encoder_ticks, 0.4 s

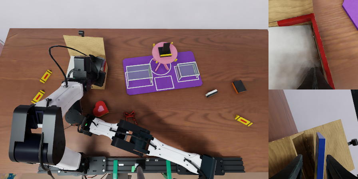R joints 71 171 128 54 54 -80, 354 332 92, 96 27 10, -1 -32 95, 29. L joints -4 100 52 -5 10 12, 419 200 74, 58 -20 -79, -33 -95 -1, 0. Camera 67 36 793, 35 -1 -94, 0 -100 1
2857,3999,3500,2662,2667,1139,29,2001,3190,2644,1993,2157,2190,0

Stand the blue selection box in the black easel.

2843,4020,3566,2625,2654,1155,29,1998,3195,2644,1985,2153,2186,0
